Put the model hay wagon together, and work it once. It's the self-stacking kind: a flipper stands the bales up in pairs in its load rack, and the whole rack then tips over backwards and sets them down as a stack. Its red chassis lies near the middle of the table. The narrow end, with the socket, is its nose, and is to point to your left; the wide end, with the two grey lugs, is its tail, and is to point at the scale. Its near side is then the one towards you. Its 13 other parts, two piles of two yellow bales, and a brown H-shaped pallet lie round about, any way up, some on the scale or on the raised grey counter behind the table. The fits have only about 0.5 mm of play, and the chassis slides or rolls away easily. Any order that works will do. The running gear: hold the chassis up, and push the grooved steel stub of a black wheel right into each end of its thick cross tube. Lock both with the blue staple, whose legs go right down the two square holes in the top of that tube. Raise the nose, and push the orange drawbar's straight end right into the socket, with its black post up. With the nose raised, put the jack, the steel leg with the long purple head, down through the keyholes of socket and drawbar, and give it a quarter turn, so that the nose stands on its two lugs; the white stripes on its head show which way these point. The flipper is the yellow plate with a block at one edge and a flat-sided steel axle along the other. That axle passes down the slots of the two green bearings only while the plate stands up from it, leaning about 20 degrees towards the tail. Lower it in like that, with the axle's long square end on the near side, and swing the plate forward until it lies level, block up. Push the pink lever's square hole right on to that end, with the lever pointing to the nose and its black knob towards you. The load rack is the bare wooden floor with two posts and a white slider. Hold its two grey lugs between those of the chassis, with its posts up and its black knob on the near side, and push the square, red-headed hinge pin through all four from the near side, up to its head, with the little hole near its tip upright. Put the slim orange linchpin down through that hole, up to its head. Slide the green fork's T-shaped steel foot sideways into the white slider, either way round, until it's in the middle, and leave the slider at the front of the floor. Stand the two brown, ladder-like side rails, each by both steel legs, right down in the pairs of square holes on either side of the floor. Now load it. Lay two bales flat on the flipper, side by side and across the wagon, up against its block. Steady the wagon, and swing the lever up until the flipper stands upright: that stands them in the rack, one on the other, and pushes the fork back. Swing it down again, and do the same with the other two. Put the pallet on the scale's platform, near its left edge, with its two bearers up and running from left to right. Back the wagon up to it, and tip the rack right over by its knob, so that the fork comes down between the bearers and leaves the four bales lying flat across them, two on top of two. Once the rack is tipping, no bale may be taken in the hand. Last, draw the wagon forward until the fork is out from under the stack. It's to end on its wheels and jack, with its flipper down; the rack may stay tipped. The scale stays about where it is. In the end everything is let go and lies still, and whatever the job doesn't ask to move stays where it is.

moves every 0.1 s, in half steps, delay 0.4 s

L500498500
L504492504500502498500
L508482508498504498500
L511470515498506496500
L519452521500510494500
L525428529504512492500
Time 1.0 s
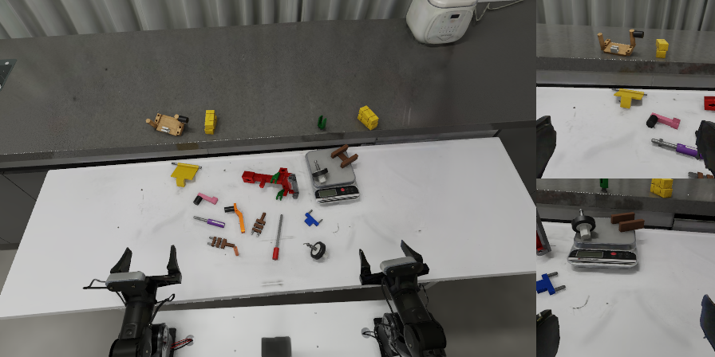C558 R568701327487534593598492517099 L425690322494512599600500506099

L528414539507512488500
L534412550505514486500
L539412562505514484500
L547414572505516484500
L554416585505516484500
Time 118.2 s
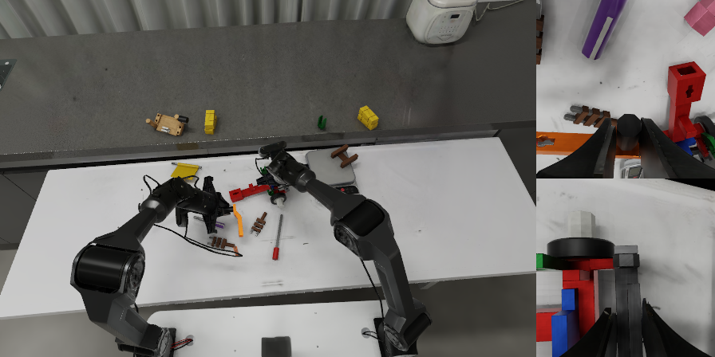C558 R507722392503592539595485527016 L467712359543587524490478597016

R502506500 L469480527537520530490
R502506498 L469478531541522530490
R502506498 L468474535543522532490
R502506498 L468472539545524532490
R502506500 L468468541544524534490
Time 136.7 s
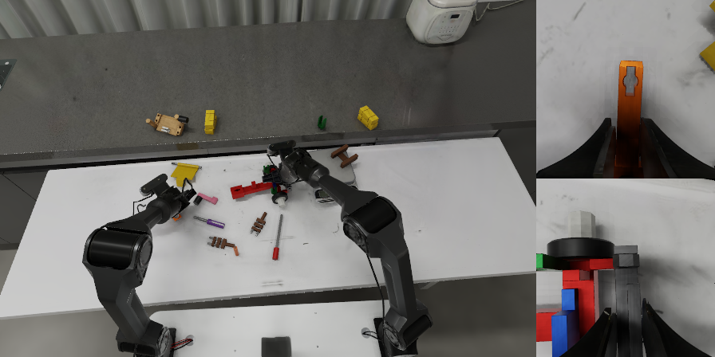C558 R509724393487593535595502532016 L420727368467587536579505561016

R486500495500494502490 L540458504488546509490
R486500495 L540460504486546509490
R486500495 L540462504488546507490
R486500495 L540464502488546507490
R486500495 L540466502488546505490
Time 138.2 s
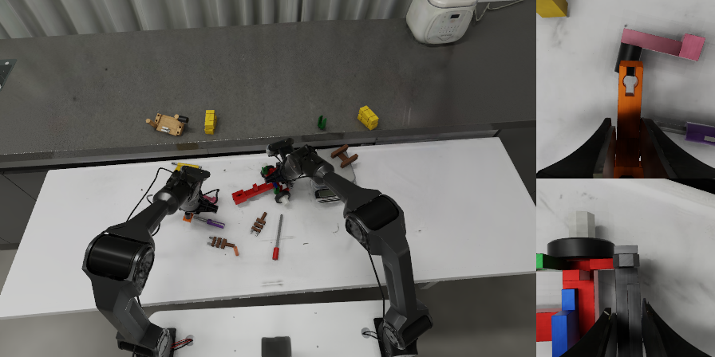C558 R508724394482593533590502544016 L439719363485596522594521474016

L536488506492546492490
L530488509494544492490
L527490511496542490490
L525490511496540490490
L523490511499536488490
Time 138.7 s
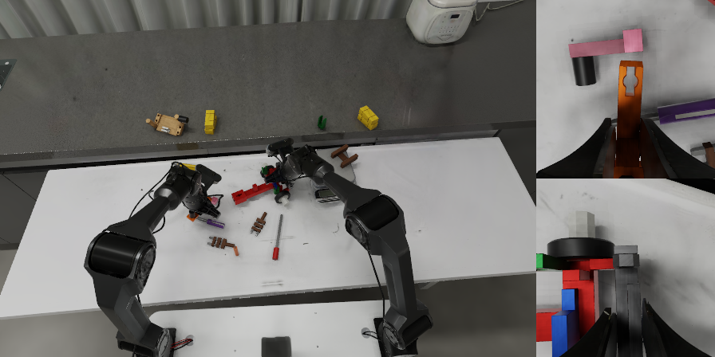C558 R508724394482593532590502544016 L446719362496599516579513440016

L523490513499534488490
L523490513501530488490
L521490515501528488490
L521492515501524488490
L519494515503518488490
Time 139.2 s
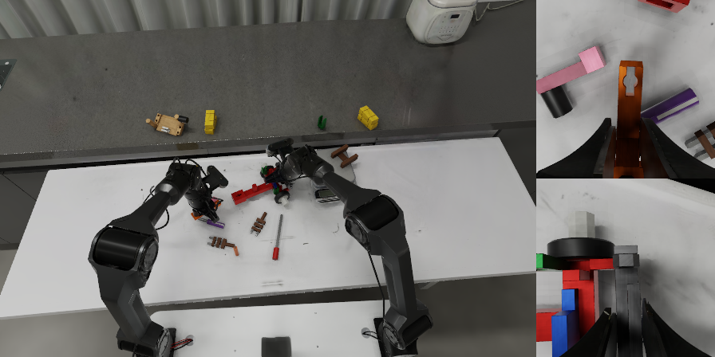C558 R507724394482593532590502544016 L449720363505599510560505420016

L519496515504514490490
L519496515504510490490
L517490515504506492490
L515486515506502492490
L513480515506500494490
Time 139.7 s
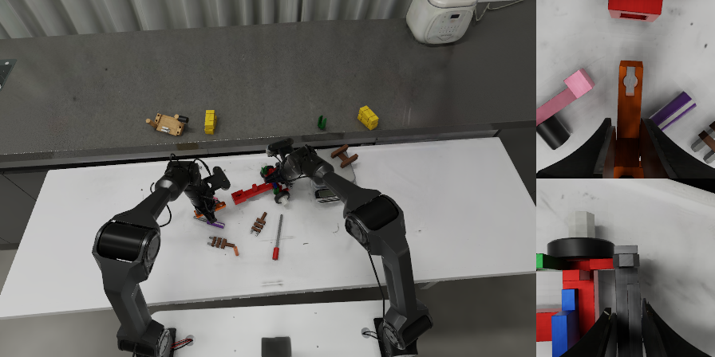C558 R507724394482593532590503544016 L452722364511599506546501411016

L511480515506498494490
L511480513506498494490
L511480513506498494490
L510482510504498494490
L508486508
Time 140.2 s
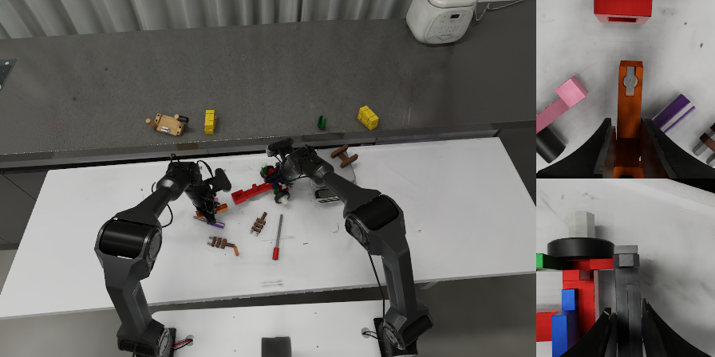C558 R507724394482593532590503544016 L452724364512599505543500410016

L504490504
L500494500
L500494500
L500496500
hold
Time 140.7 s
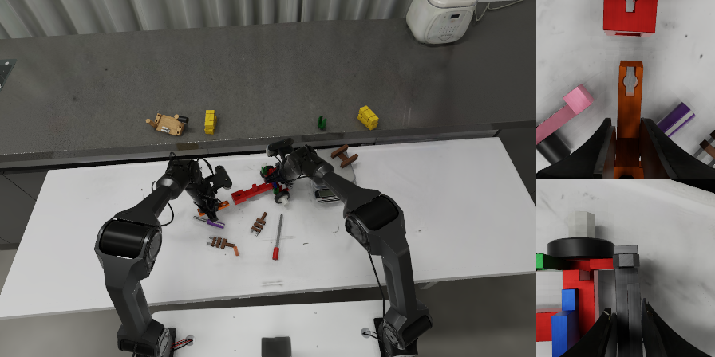C558 R507724394482593532590503544016 L454722366515599507544500410016

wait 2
L506498504502502500490
L510498506
L514500509504504498490
L514502507
L516504505500502500490
L514504505
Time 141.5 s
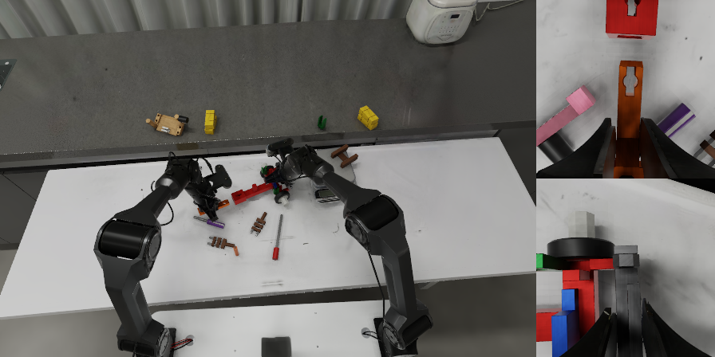C558 R507724394482593532590503544016 L454722366515599508544501410016

L512508503
L506512498
L504512498
L504512498
L504512498
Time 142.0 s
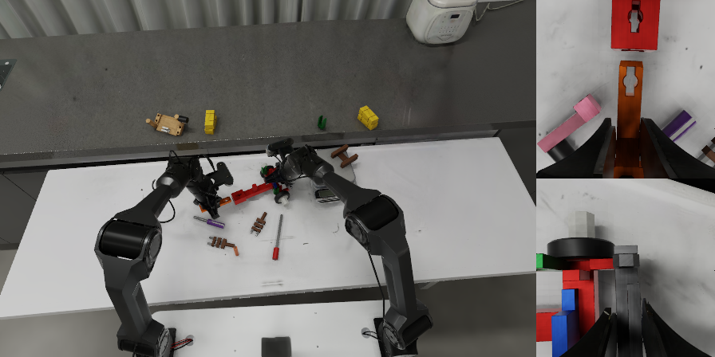C558 R507724394482593532590503544016 L455720368516598510542503409016

L504512496
L502508498
hold
hold
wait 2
L498500502
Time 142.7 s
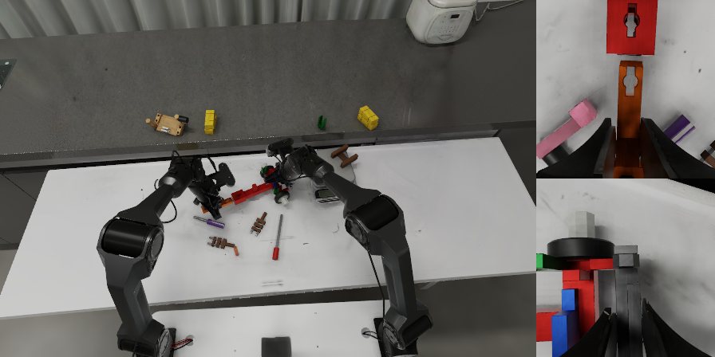C558 R507724394482593532590503544016 L456722368516598509542501409016

L498498502
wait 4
L500500500
L502500500
L504500502
L506500500
L506502500
L508502500
L508500500
L510500500
L510500500
L512500503
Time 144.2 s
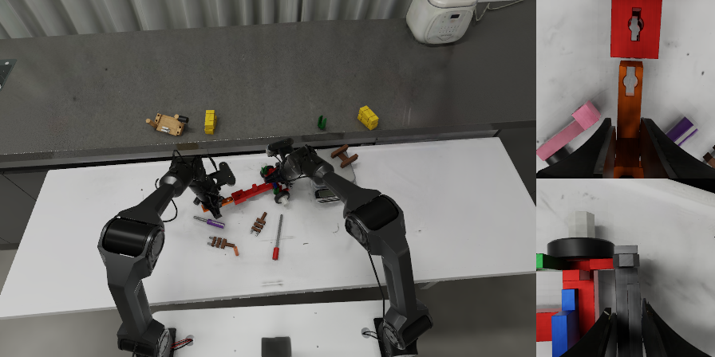C558 R507724394482593532590503544016 L456721369515598509542502409016

L510500502
L506500500
hold
hold
hold
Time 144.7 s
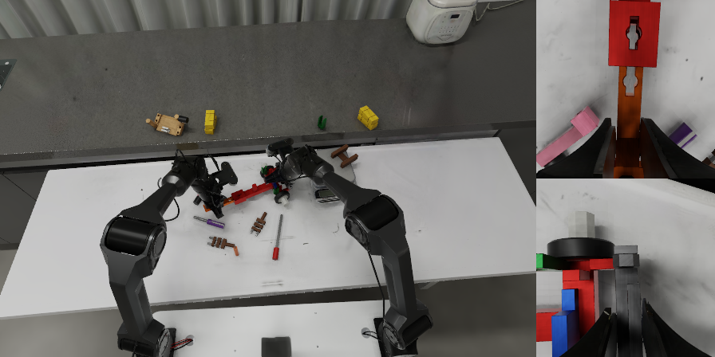C558 R507724394482593532590503544016 L458722369515598509542502409016

L508500502
L514500505
L516500507
L516500507
L510498504
L506498502
hold
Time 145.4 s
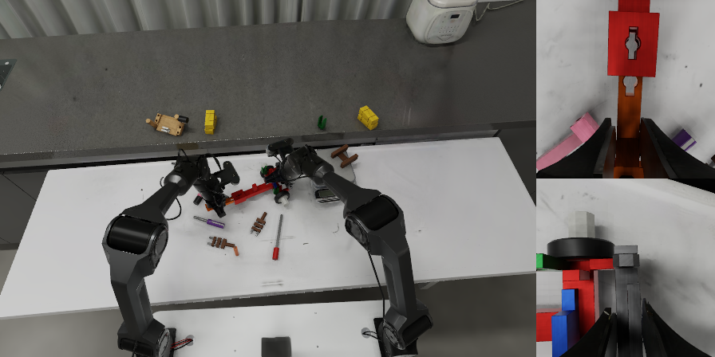C558 R507724394482593532590503544016 L459722370515598509542502409016

hold
hold
L504500502
L510500504
L512500505
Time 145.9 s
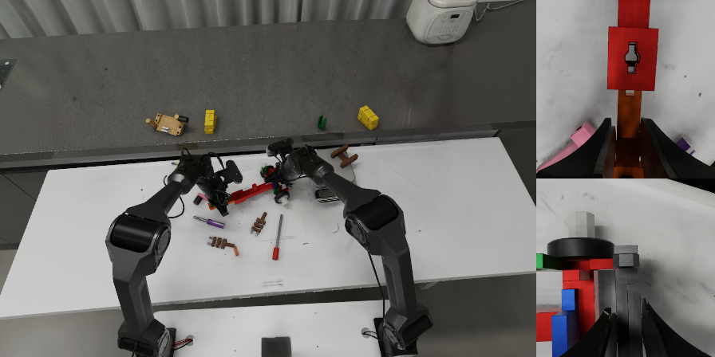C558 R507724394482593532590503544016 L461722370515598509542502409016

L514500505
L514500507
L514500507
L512500505
L512500505
L508500504
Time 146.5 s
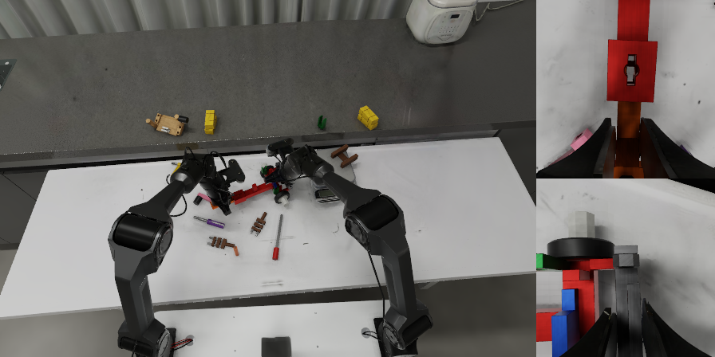C558 R507724394481593532590503544016 L463722372515598509542502409016

L506500502
L506500502
L506500502
L506500502
L506500502
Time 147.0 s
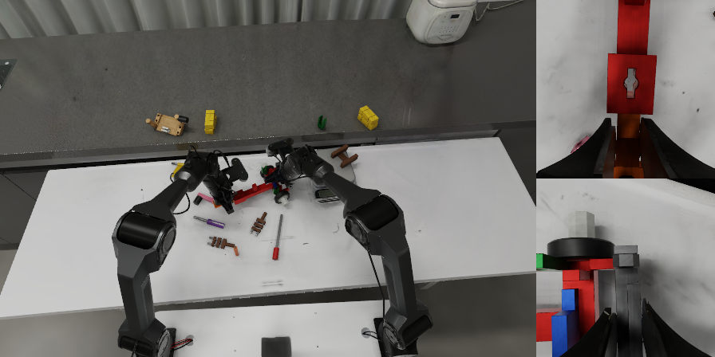C558 R507724394482593532590503544016 L465722372515599508543501409016

L506500502
L506500502
L506500502
L504500502
L504500502
L504500502
L504500502
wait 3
L502500502502500500514
L502500502502500500507
hold
hold
L496498498
L496498498
hold
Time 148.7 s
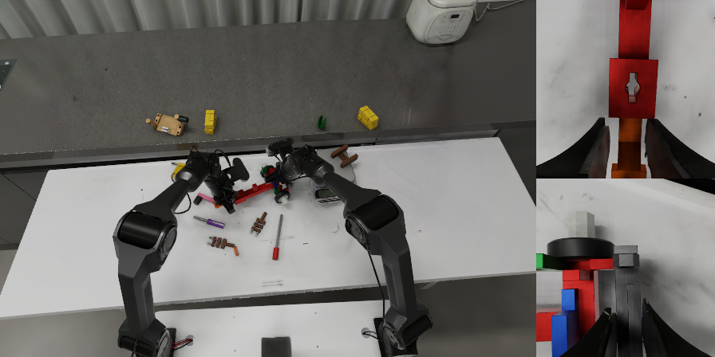C558 R508724394482593533590502544016 L465722373515598509542502409023

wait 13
L498482500
L496464500
L500446502502500500500
L504434506
L506440504508508504500
L508450500509514512500
L508470492509522520500
L509482486507528524500
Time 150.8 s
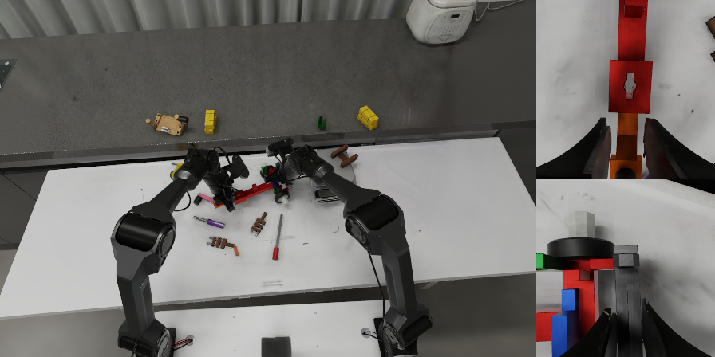C558 R507724394481593533590502544016 L466716373516598511543503410023

L507494480505530526500
L503498480505532528500
L501502480505534530500
L497508478504534532500
L493514474502534534500
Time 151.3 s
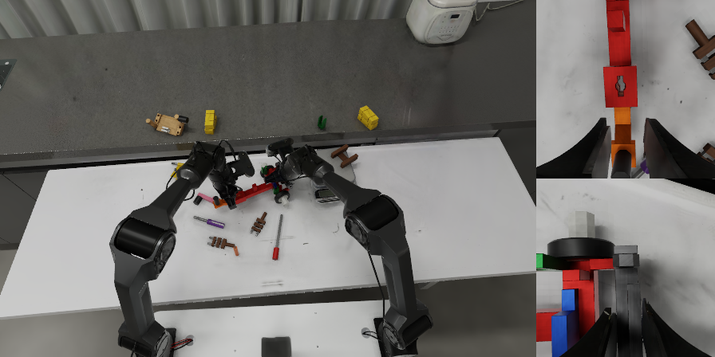C558 R507724394481593533590502544016 L469710371508599512532509406023

L489516473502534534500
L487516475502534536500
L485516477502534536500
L483516479502534536515
L479516481502534536515
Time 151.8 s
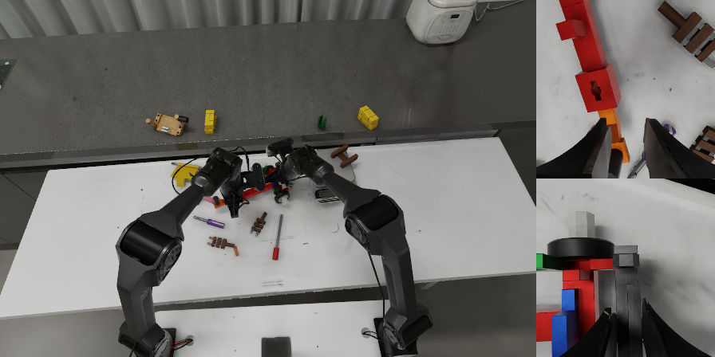C558 R507724394481593533590502544016 L471711366494599515510515402023

L475518481500534538508
L471522483500532538500
L465522482498528536500
L461522486496522534500
L462520490497518530500
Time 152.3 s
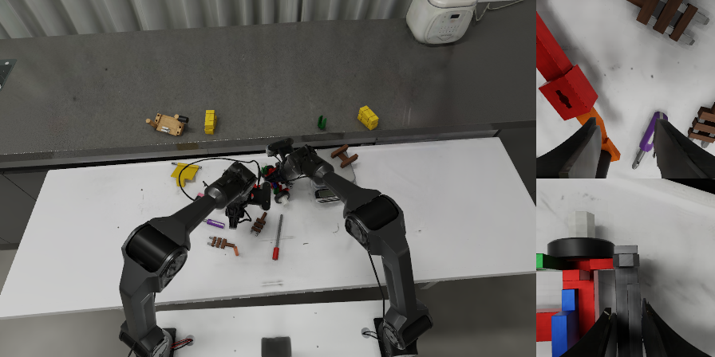C558 R507724394481593533590502544016 L471714360480596518487515402037

L468514496499514524500
L468514496499510522500
L470512499497508520500
L468512498497506520500
L466514498497504520500
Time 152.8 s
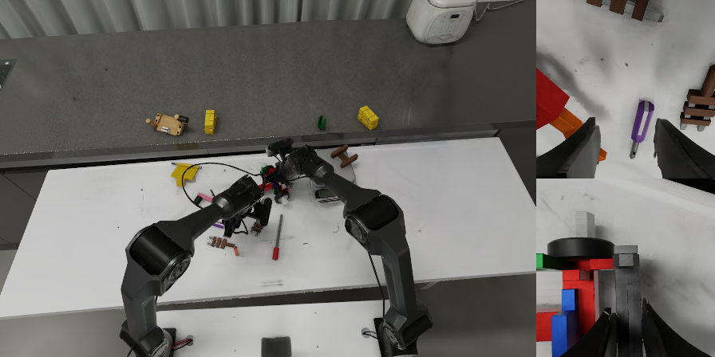C558 R507724394481593533590502544016 L467718356470593518474511404038

L464516498497504520500
L466514498497504520500
L470512501497504518500
L472510503497504518500
L474508505497504516500
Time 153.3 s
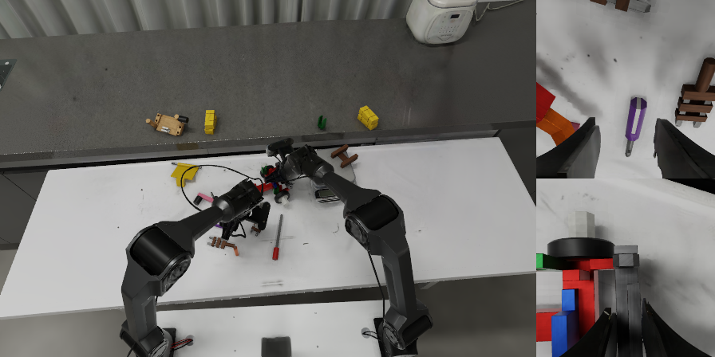C558 R507724394481593533590502544016 L465720355467593518473509404038

L474508505497504516500
L474508505497504518500
L474508505497504516500
L476506503497504514500
L484502501500502510500
L490502498498502506500
L494502498
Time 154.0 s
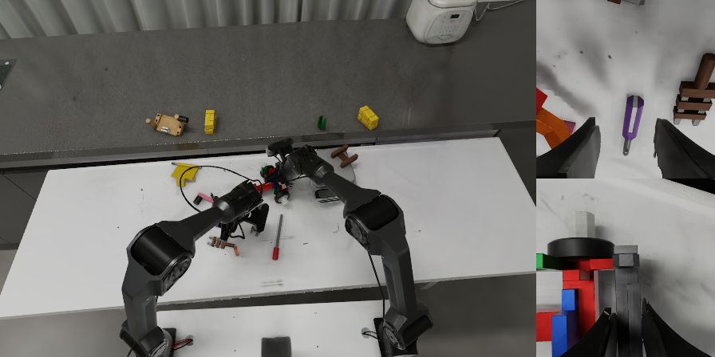C558 R507724394481593533590502544016 L464720355465592518472508404038

L496502498
hold
hold
hold
L496512498498502504500
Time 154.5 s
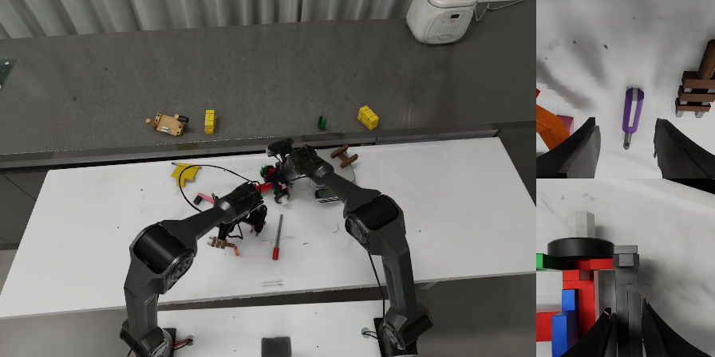C558 R507724394481593533590502544016 L462721355461590518471506405038

L492522500498504506500
L488530499496504506500
L490530504496504506500
L494526506498504504500
L494522506
L496518506
L498514506
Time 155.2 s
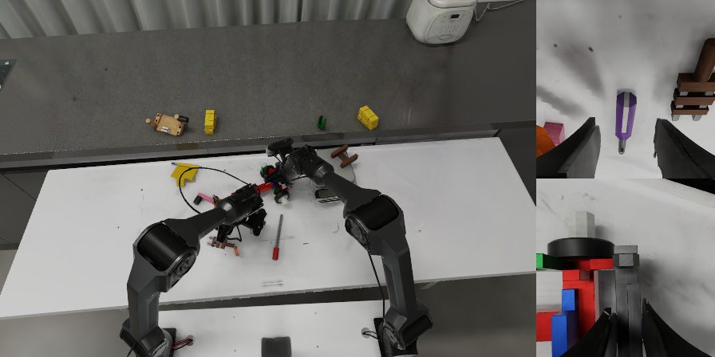C558 R507724394481593533590503544016 L460725354457589515469501405038

L498514506
L496516506
L498514506
L500508506
L500504504
